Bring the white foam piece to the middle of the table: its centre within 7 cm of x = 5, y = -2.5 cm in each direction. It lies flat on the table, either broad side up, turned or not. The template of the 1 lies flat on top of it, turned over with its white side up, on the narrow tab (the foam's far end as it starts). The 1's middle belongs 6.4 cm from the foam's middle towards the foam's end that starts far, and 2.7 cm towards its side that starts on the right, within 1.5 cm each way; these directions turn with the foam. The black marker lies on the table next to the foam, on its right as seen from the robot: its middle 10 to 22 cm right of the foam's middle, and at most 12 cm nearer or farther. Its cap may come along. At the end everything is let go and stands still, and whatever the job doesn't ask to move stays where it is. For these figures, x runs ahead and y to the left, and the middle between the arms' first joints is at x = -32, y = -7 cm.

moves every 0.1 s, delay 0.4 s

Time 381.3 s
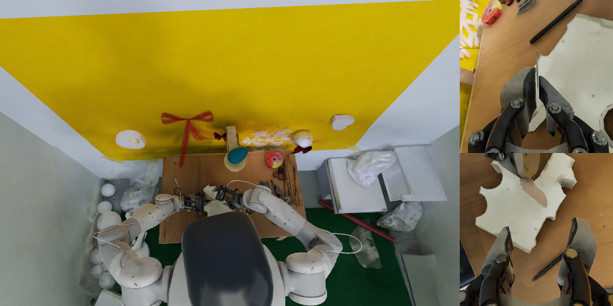C566 R480817325437575522530497595045e583774266 L465832329591535521496560420001e380753269

L496501503519505505500
L494502506505498502500
L488504511502494504500
L485506514502493505500
L488504510501495504500
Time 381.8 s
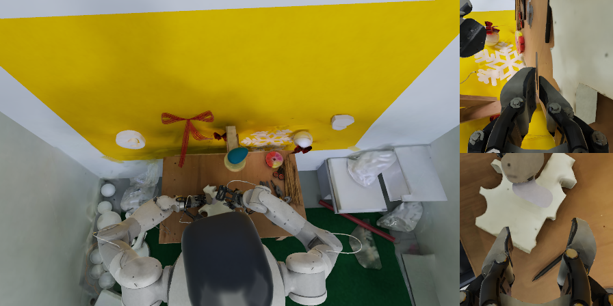C566 R480817325437575522530497595045e583774266 L465833330591534522469594483001e380752269

L491504509501496503500
L491504509501496502500
L491504508501496502500
L493504506501496502500
L495502504501498502500
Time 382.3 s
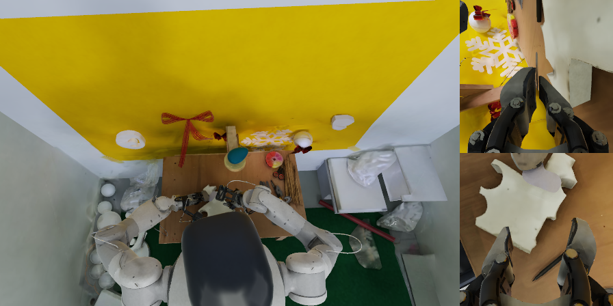C566 R480817325437575522530497595045e583774266 L460835335586539531464592484001e379751269

L497503502
L497505503500499501500
L497506503
L499505501
L499504500
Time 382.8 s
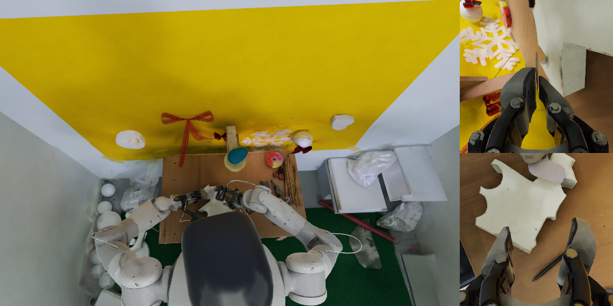C566 R480817325437575522530497595045e583774266 L456837338583542537462591483001e378751268

hold
hold
hold
hold
L500499501
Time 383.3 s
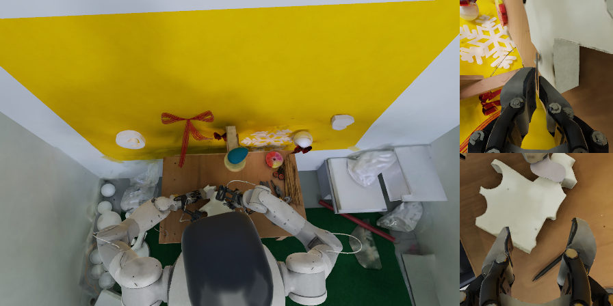C566 R480817325437575522530497595045e583774266 L455839339583542537461591483001e380752269

L500497502
L499498504
L497498506
L497500506
L499500506
L500500504
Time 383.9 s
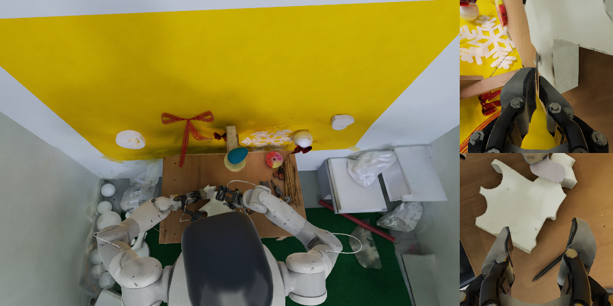C566 R480817325437575522530497595045e583774266 L456839339583542537461591482001e380752269

L499500502
hold
hold
hold
hold
